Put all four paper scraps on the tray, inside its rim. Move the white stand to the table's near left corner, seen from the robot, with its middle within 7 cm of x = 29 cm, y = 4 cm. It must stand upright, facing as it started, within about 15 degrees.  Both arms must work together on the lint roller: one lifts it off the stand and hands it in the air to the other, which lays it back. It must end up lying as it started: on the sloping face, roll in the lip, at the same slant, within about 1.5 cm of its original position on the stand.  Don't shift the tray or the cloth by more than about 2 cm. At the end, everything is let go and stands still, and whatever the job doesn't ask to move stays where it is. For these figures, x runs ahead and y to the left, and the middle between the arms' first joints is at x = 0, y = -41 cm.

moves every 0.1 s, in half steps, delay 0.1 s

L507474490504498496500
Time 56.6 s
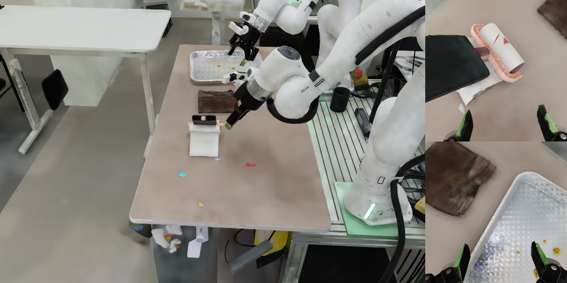C540 R525692619450585483442481579087e649581662 L520695508455588518553510584087e639581459

L513448481506496494500
L493426456519492479500
L468430442532486466500
L442448442538486460500
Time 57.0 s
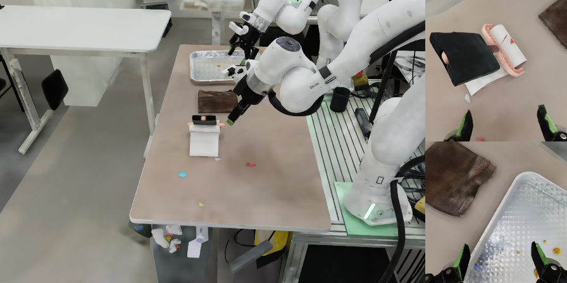C540 R525692619450585483442481579087e649581662 L520685501463590524548497588087e644582454

L439460460536486460500
L443474482538484460460
L439478482538484462460
L441484492538486462460
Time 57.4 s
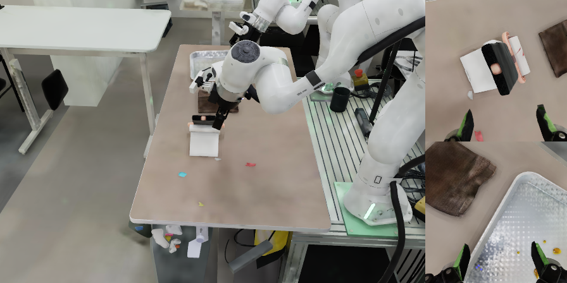C540 R525692619450585483442481579087e649581662 L508677492485588545530461587080e630582454

L440488502538484462470
L448494505530486468480
L458498505524490474490
L480494505515496485500
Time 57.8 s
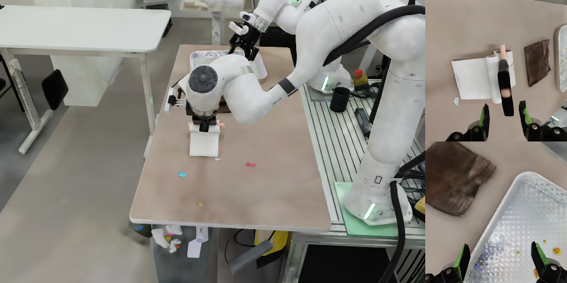C540 R525692619450585483442481579087e649581662 L497676492500577564507436577045e610586462

L492494501506500496500
L500494502
L502496500
hold
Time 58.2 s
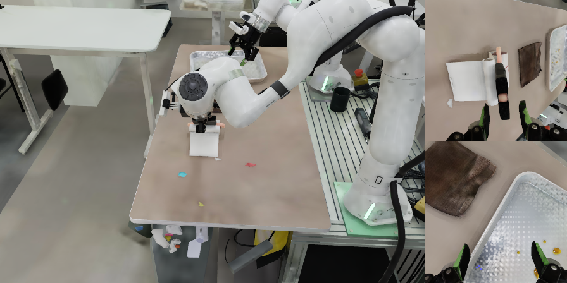C540 R525692619450585483442481579087e649581662 L495675493503574568503432574045e605587464

hold
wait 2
R490488465496490500500 L501512512
R479474429490478501500 L502526526
R469462392484470499500 L500538536498498500500
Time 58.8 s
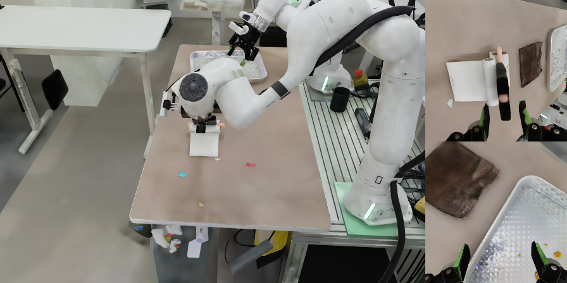C540 R524690615450584479438482577087e647581663 L496677494503574567503433574045e605588464

R465460386482466499500 L500536534
R464458378482464499500 L500524524
R464458380482464499500 L501518518
R462458382482466499500 L499510510500500500460
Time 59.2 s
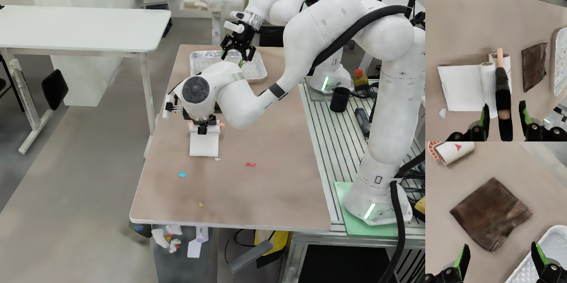C540 R518682590458580458421490560087e637582661 L496683500502575567503433575045e604588466

R462456380482466501500 L500504506500500500460
R462460378482466501500 L498500500502500502460
R462460380482466499500 L500500500502500500469
R464464378482464499500 L500472504500500500479
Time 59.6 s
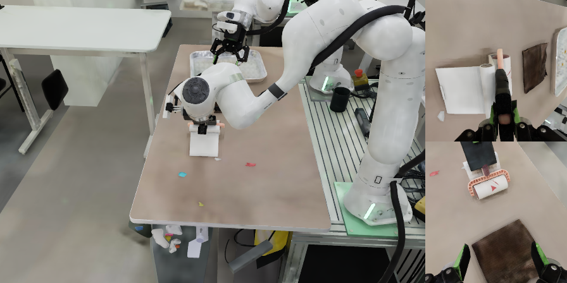C540 R511673565471574439408496539087e628585650 L496684501502575567503433574020e605588466

R466466376484464501500 L503442510500500500482
R472480372484468501500 L519418541500500500482
R476488371484468501500 L538424564500500500482
R481500395486474501500 L543456575
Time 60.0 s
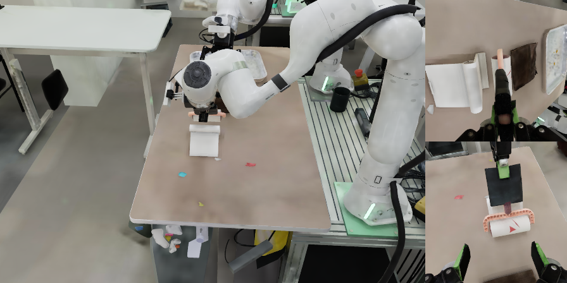C540 R506668539488566426401499515087e616592637 L498672506502574567503433574019e609586464

R485506419488482499500 L536480564
R495504460494492500500 L520498529
R499496486 L504498508
R500492504 L500496496
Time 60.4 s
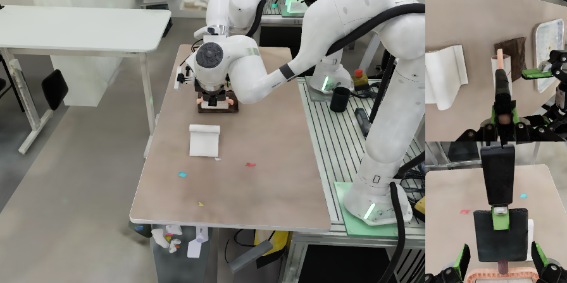C540 R504669525497561421400500504087e608599630 L504668517502575566503434575019e616584462

R502496502
hold
hold
hold
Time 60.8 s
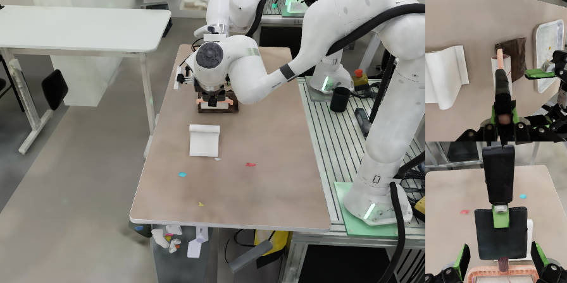C540 R504669525496561421400499504087e608599630 L504668516502575566503434575019e616584462

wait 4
R497510488
R495522478500500498500
R492526472
R492522474
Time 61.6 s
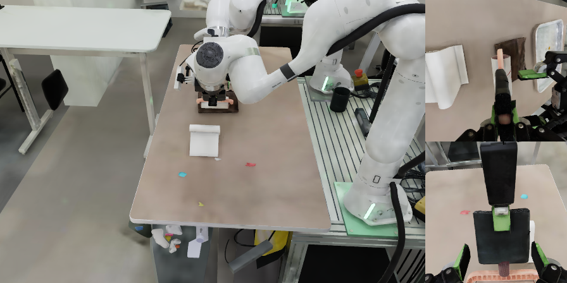C540 R504671523497562421400500504087e607601628 L504668516502575566503433575019e617584462

R494512476
R496514476
R495512484498500500460
R498504494498500500460
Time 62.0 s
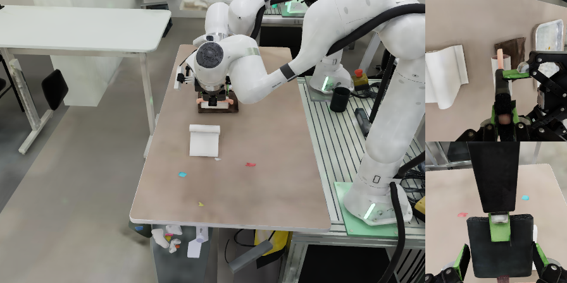C540 R503675518497562421400500504085e605604626 L504668516502575566503434575019e617584462

R498498500498500500460
R500498500500500500460
R500498500500500500460
R500498500500500500460
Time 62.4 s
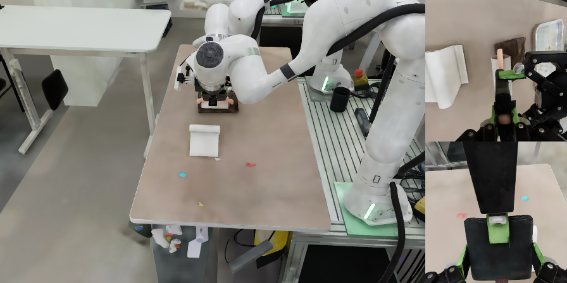C540 R503675518497561421400500504082e605604625 L504668516502575566503434575019e617584462

L498500500502500500530
L498500500500500500530
L497482480500500500530
L497464460498500498520
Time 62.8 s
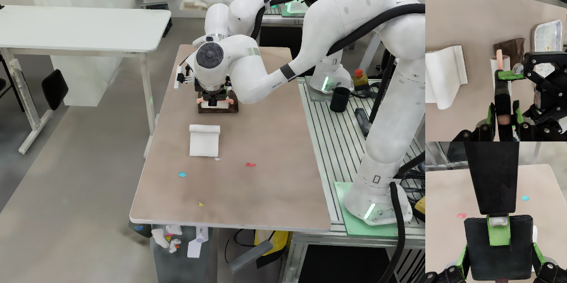C540 R503675518497561421400500504082e605604626 L504667516502574567503433574033e617584462

R513508521 L486500435488500499511
R525514543 L475552427476502500500
R560518558 L464602440470502500500
R584516555 L459606451468502500500
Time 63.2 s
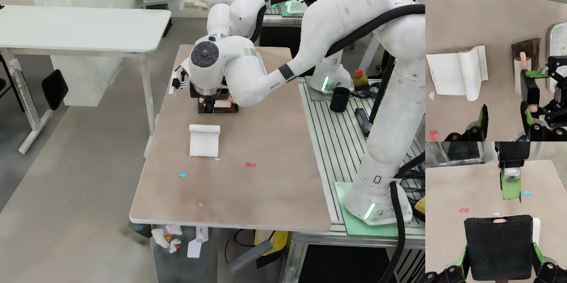C540 R507677523497562421400501504082e608601628 L500672503502581558503442581049e614584462

R588512526 L474586476480500499500
R570504506 L488568503490500501500
R532500494 L499532510
R508502501 L500510502
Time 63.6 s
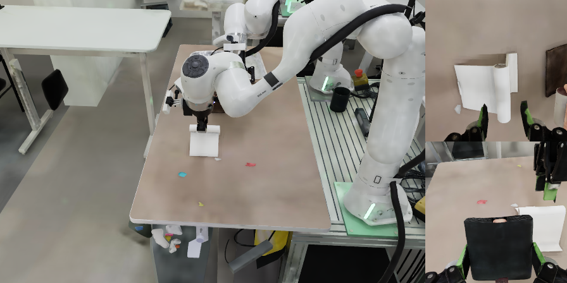C540 R522678528497562421400501504082e616593635 L496689500502588547504453588049e606588468

R494502504 L500494498
hold
hold
hold
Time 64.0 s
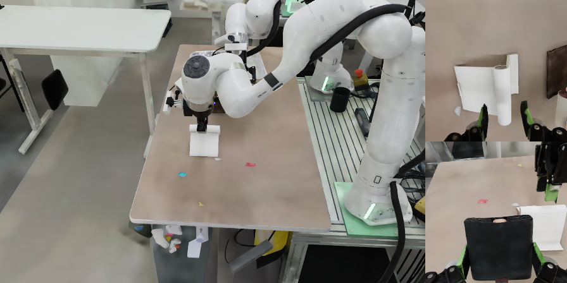C540 R522678529497561421400500504082e617592635 L495689500502588547504453588049e606588468

hold
hold
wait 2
L502516506
L503530514
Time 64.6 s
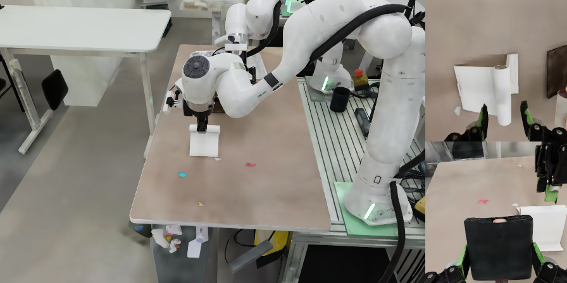C540 R522678528497561421400500504082e617592635 L496689500502588547504453588049e606588468

L501540522
L499538522
L499526516
L499520510
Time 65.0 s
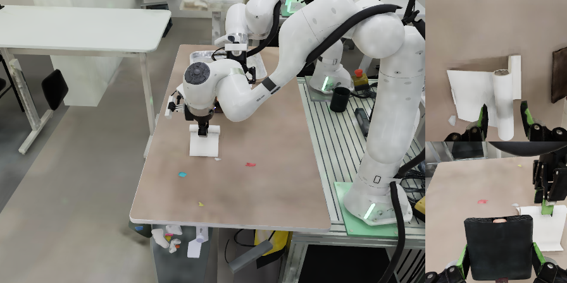C540 R522678528497561421400500504082e617592635 L496696503502589546504454588049e603589471

L498508506500500500460
L500502502500500500460
L498498500500498500460
L500498500502498500465
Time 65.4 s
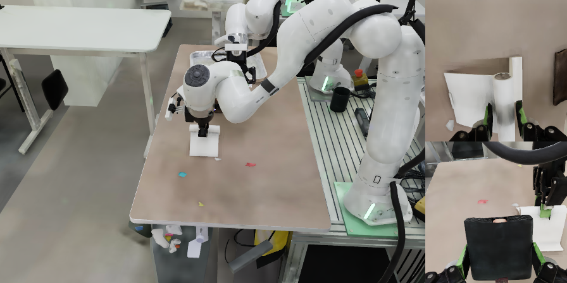C540 R522678528497561421400500504082e617592635 L496698504503589546504454588031e603589471

L500484500500500500475
L500470500500500500475
L502458500500500500475
L502460500
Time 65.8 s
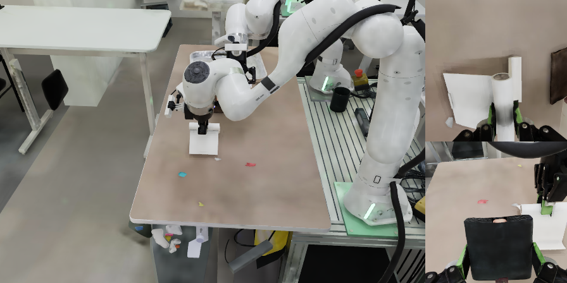C540 R522678528497561421400500504082e617592635 L496694505502588547504453588026e604589471

L502480498
L500492500
hold
hold
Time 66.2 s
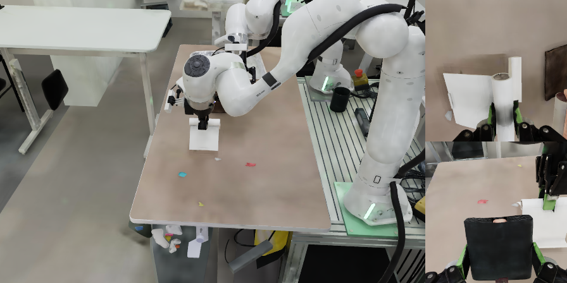C540 R522678528497561421400500504082e617592635 L496691504502588547504453588026e606588469

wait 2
L530498474
L563498448
R523500479 L593496422
R543500455 L599496418
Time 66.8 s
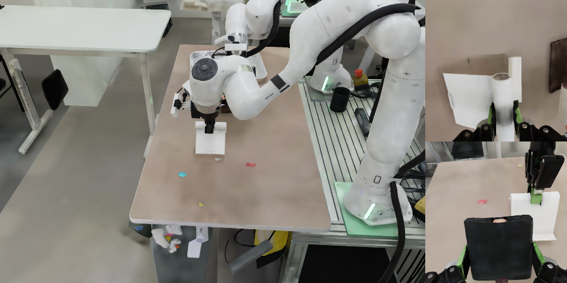C540 R523678528497561421400500504082e617592635 L504691497503588547503453588026e612585464

R573502425 L599500420
R587500414 L597502420
R588500408504502500490 L597500420
R582500409506502500490 L599500420
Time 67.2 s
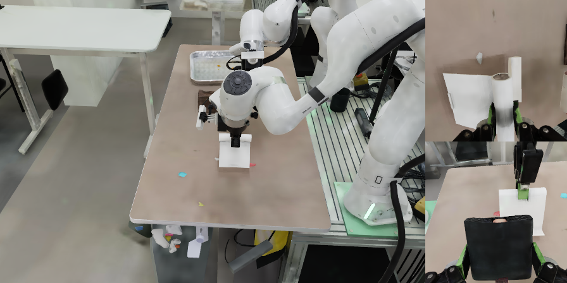C540 R538678512497561421400500504082e621593631 L524690480503588547503453588026e631582451

R576502403508500501490 L601498419502500502490
R574502401510502501490 L599498420
R572502397512502501490 L599498420
R572500397512502501490 L599500422
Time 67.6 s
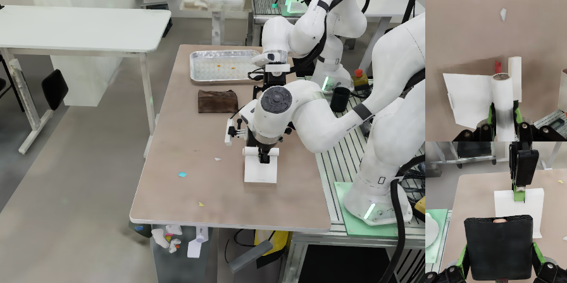C540 R556679491497566425400500504082e624596623 L545690463502588548503452588026e653585443

R553502414510502499490 L593502424
R536500436510502501490 L590506428
R512498471506502500490 L557526454
R501498492 L531544478
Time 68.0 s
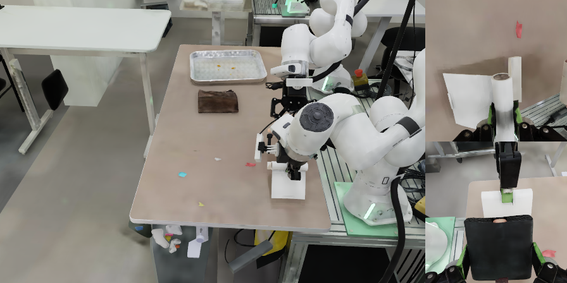C540 R567679475496570429400500505082e627601614 L563691448501588548503452588026e670590443

R494500506 L506546498
R498500504 L498534500
R504498502 L496512500502502502521
R504498502 L498504500502502500521
